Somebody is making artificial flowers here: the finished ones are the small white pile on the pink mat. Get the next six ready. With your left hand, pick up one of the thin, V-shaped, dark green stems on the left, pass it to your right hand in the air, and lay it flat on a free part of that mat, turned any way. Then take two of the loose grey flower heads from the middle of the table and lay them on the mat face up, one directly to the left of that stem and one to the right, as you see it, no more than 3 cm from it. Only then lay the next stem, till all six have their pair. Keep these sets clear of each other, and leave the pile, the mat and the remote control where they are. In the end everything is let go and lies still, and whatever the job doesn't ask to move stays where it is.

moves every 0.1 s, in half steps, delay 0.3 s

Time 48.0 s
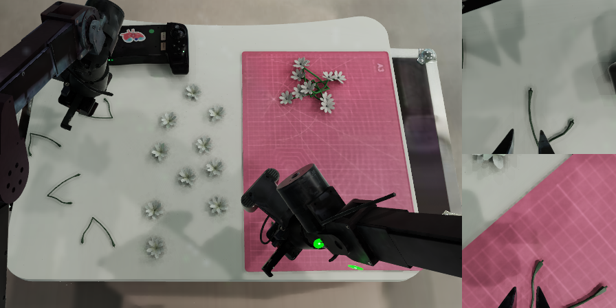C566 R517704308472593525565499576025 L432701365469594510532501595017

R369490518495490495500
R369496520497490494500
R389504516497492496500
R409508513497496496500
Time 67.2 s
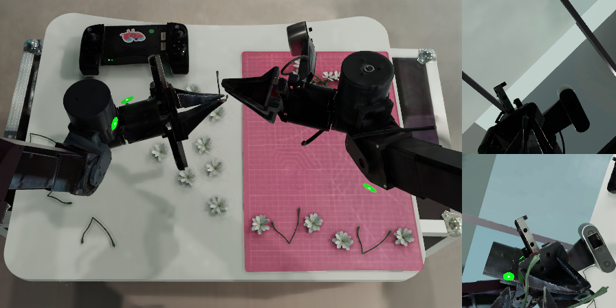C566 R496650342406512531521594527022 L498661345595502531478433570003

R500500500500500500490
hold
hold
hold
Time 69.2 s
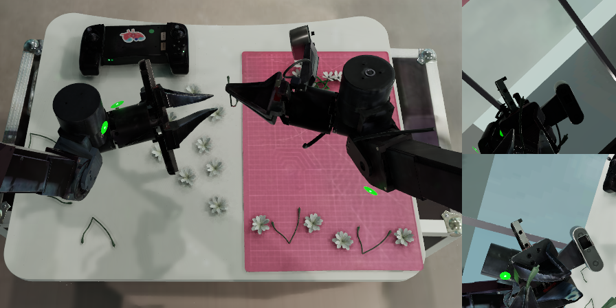C566 R502652341407515532524593527001 L491663343594506534478435573017

R590580469498498439500 L429556487460474549500
R592580470501500433500 L429556487458474552500
R594586470500500427500 L427556488456472554500
R594586470502500425500 L425556486454470554500
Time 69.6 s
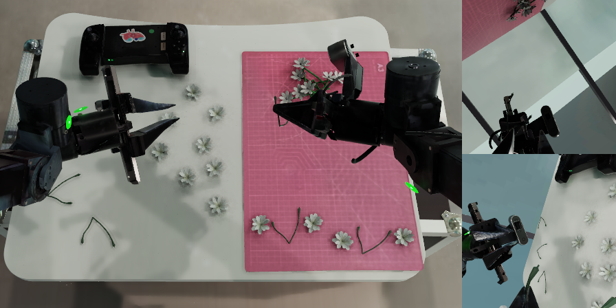C566 R520661337416542534552581528001 L477669341583536542482445582017

R593590474502500425500 L424554484451468557500
R593594474502500425500 L424554482451468557500
R589604475498502427500 L422554481449468559500
R586608478499502431500 L423558476447466558500
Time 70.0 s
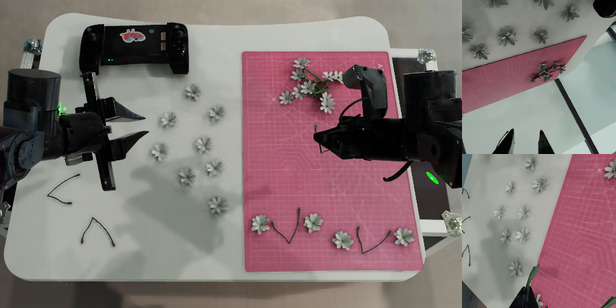C566 R536676333443574536582549530001 L463677339556572541481463591017

R568604485501502445500 L421556475447466558500
R555594491503502457500 L419556475449466559500
R532574499502500475500 L415558474449466557500
R518558501502500489500 L413558474451466557500
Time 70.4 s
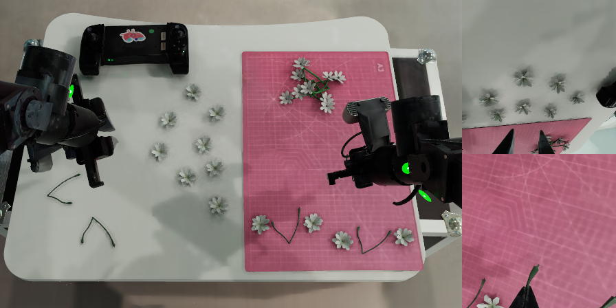C566 R552696329479591536595510530001 L450685338519595524473482594017

R506540501 L418554473457472548500
R504528499 L425548474464476542500
R502518500 L446538479474482529500
R502516498 L463532482481488521500
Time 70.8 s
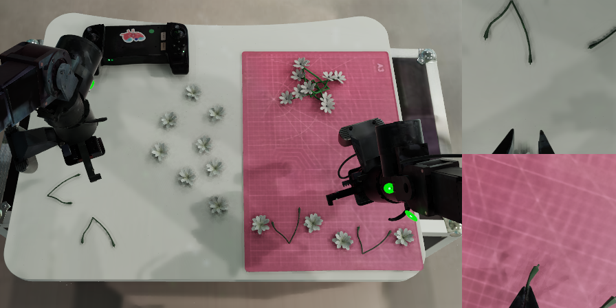C566 R555707328488592537595500531001 L436695336484599497459496591017

R503510495 L479516485488494512500
R503506493 L488506488493498507500
R503504493498502500514 L492498489494500503500
R503504491496502501514 L492500491
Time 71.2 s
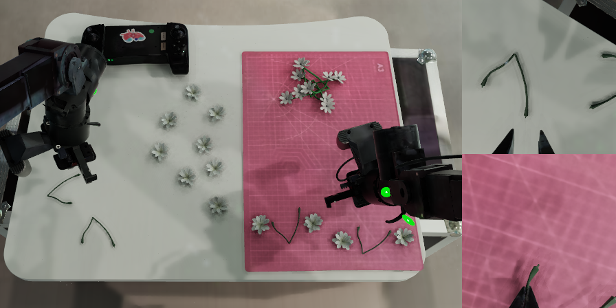C566 R555710329488592538595499531001 L429701334472595485451500587017

R503504491496502499510 L492500491494500503500
R501504492 L494498491
R501504494 L495500493
R501502496 L497500494
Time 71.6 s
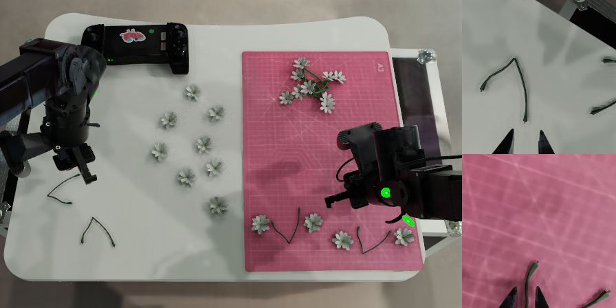C566 R556710329488592538595499531013 L429701334472595485451500587017

hold
hold
hold
hold
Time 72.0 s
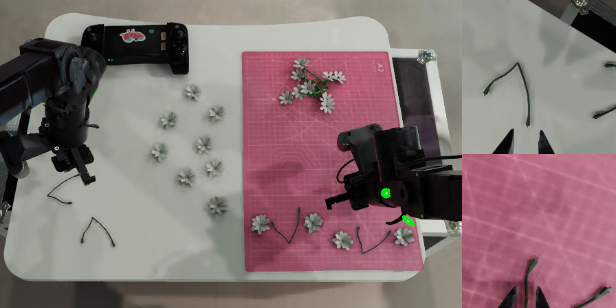C566 R556710328489592537595499530013 L428701333471594483451501587017

hold
R492480501
R486460502
R444446505500492502529
R406446506498484500529
R375460505496476501517
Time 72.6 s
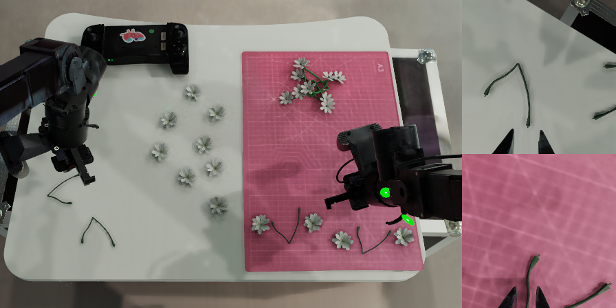C566 R555707328489592536595499530013 L428701333471594483451501587017

R371472507496474499500
R369486507495472497500
R367490508495470497500
R372496509496470499500
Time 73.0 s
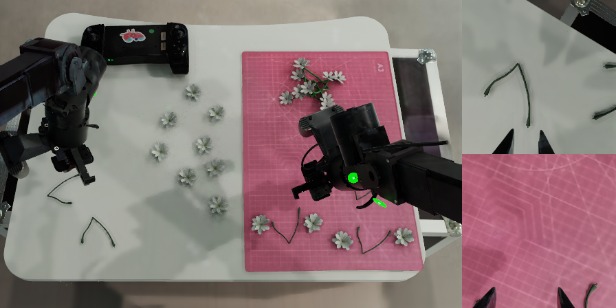C566 R533699331484593534590500544041 L428701333471594483451501587017

R378500510496472499500
R398506509498480498500
R416508506498484498500
R444512503498490498500
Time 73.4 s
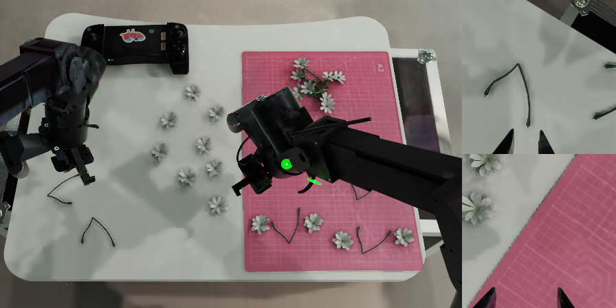C566 R508698333479594528580500561041 L428701333471594483451501587017

R464514504498494498500
R484510503
R496502503
hold
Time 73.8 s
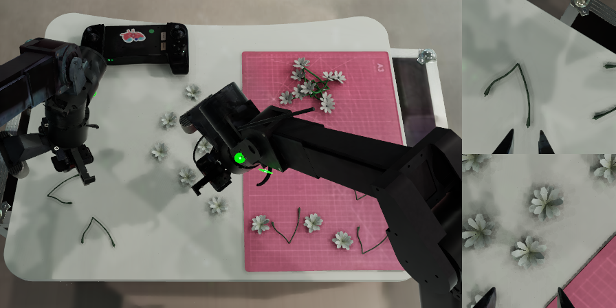C566 R495700334477594525574500567041 L428701333471594483451501587017

hold
hold
hold
R495520507
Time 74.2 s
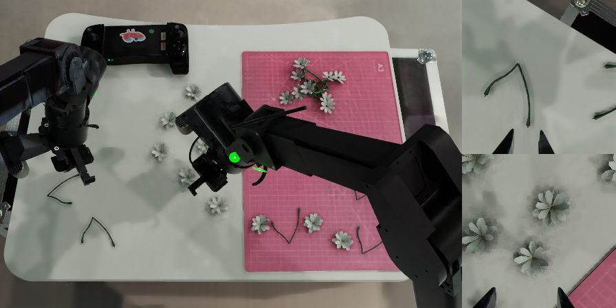C566 R495701334478594525574500567041 L428701333471594483451501587017

R492542512
R492552513
R494548513
R494532511
R495522507
R497510505
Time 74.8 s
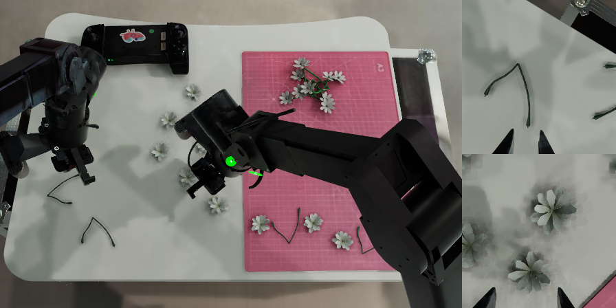C566 R494709336478595524574500567041 L428701333471594483451501587017

R498504502
R500502500502500502495
R500502500502500502495
R500502500500500500492
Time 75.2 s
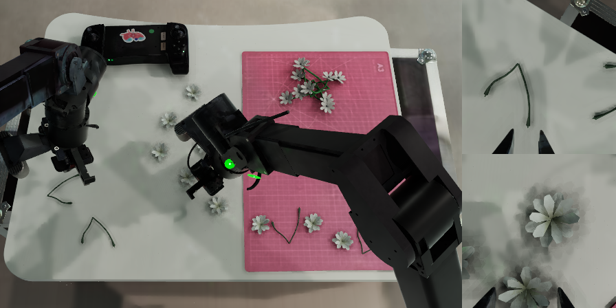C566 R494712337478594525574500567041 L428701333471594483451501587017

R502502498500500500492
R502502498500500500492
R502502498500500500492
R502502498498500498492
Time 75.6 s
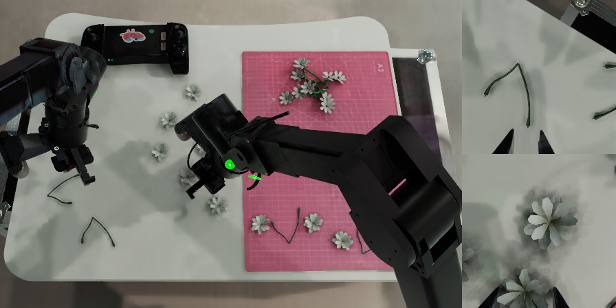C566 R493712337477594526575500567032 L428701333471594483451501587017

R502502498498500498492
R502502498500500498492
R500502500500500500492
R500502500500500500495
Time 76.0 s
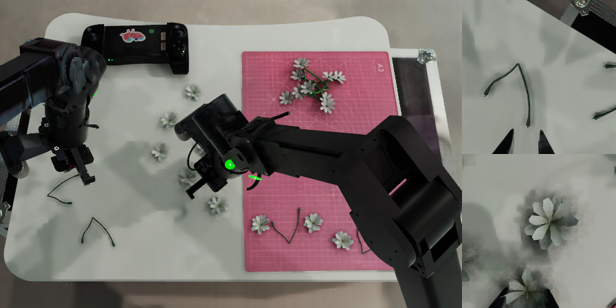C566 R493711337477594525575500567023 L428701333471594483451501587017

R500500500500500500506
hold
hold
hold
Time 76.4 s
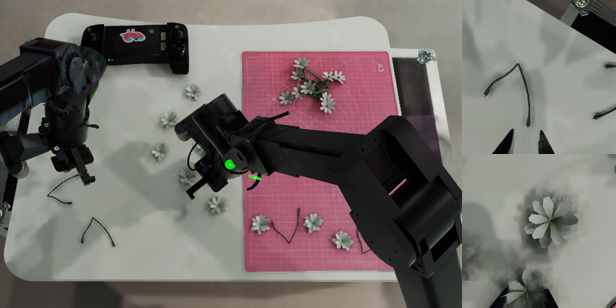C566 R493711337477594525575500567023 L428701333471594483451501587017

hold
R508478499
R515454495
R561438490500510500500
R600430490502520502500
R634452488502532502500
R642470487502538502500
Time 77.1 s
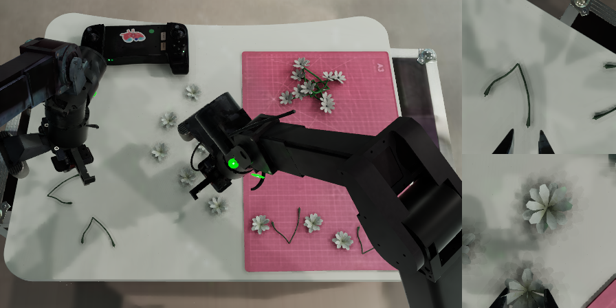C566 R498706335478594525576500566023 L428701333471594483451501587017

R640488487502542502500
R636496492505542503500
R621510494507534503500
R605520497506528501500
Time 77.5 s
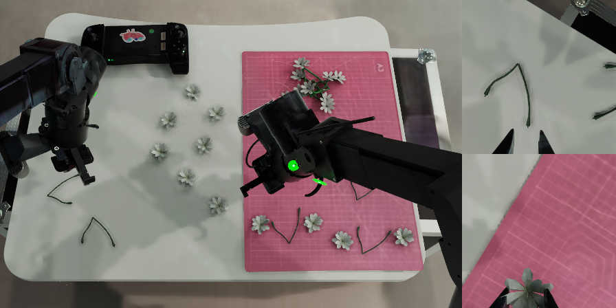C566 R525701331485595528588500547023 L428701333471594483451501587017

R571528502506516501500
R546532507506506501500
R520526511507500503500
R506522509505498503500
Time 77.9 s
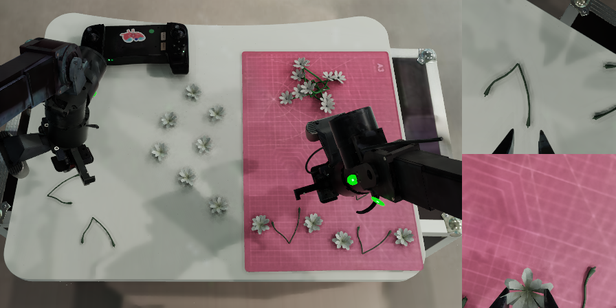C566 R546705327492595530596500528023 L428701333471594483451501587017

R498512511505498503500
R497508509
R497502509
R497498507
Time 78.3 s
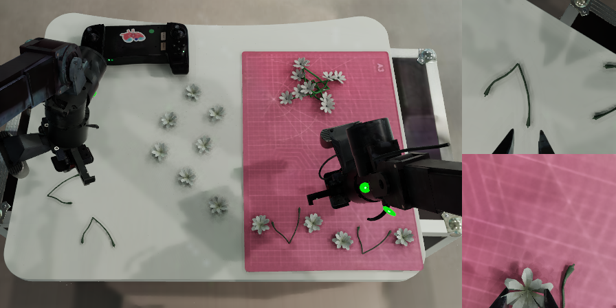C566 R549710328491595531596500528023 L428701333471594483451501587017

R497498507504498499514
R497498507504498499514
R499498504502500500509
R501498504
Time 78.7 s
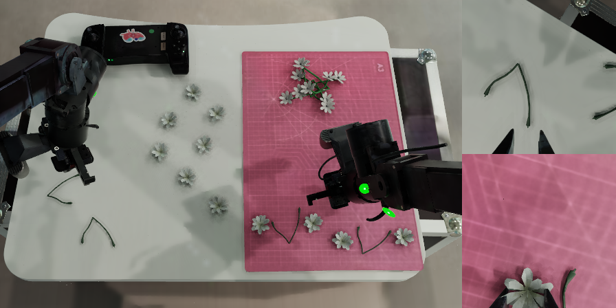C566 R549711328490594532596500528027 L428701333471594483451501587017

R501498504
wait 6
R491478497
R483454495500498500500
R437442484500484500507
R398444470496472501507
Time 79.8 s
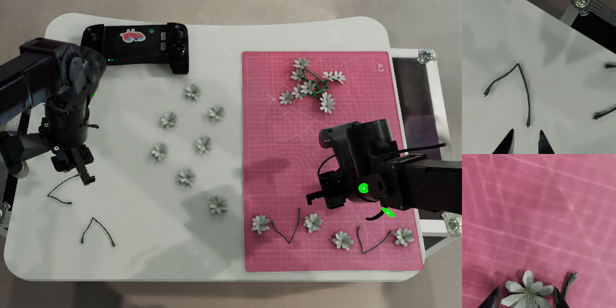C566 R549710329491594533596500528036 L428701333471594483451501587017

R368460459494460499500
R363472458493454497500
R364488460493454497500
R370498461495454497500
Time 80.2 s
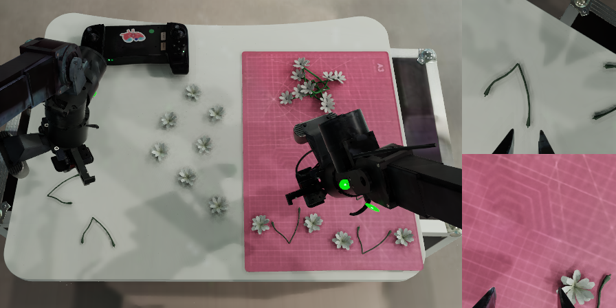C566 R531699326485594531590499544042 L428701333471594483451501587017

R387504468495462497500
R404508473496470499500
R436512482498482498500
R459516486498490498500
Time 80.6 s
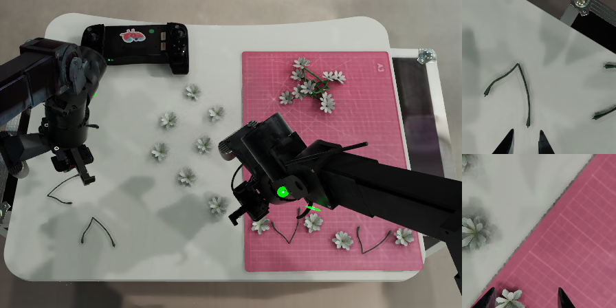C566 R506698320479595524573499568042 L428701333471594483451501587017

R481510493
R493504497
hold
hold
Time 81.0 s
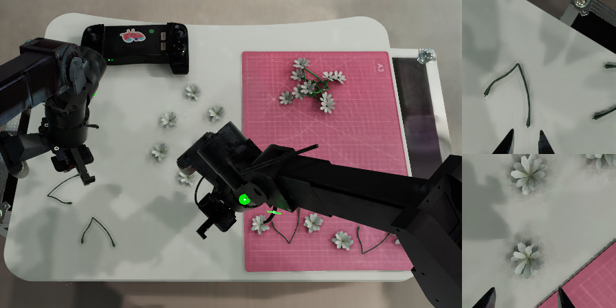C566 R497701317477595521567500574042 L428701333471594483451501587017

R496520503
R493542507
R493552507
R495548505
R496532503
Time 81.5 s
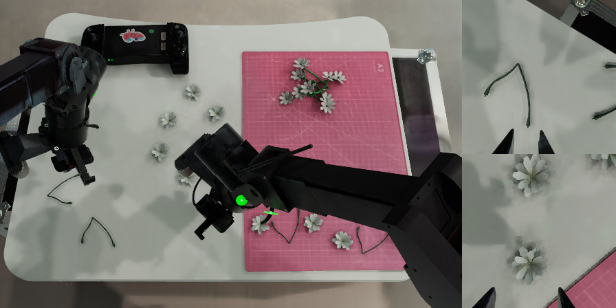C566 R496704318477595521567500574042 L428701333471594483451501587017

R498520502
R500510500
R500504500
R500502498500500500495
